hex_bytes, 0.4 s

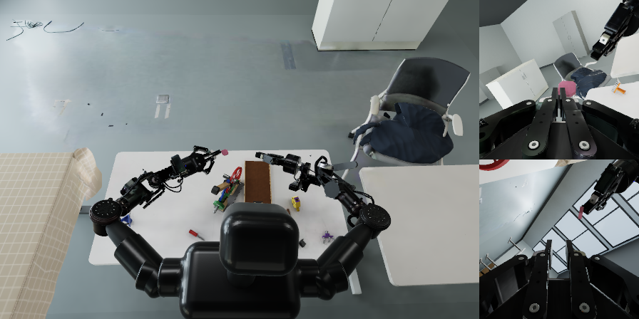R 99 924 620, -87 21 44, -44 -71 -55, 20. L -76 926 630, 85 3 52, 46 41 -78, 5. Camera 1267, 1 84 54, 100 -2 0

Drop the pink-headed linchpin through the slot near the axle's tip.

7FD80A8007EF7FC805C7F85E975B36803A3F735FFF
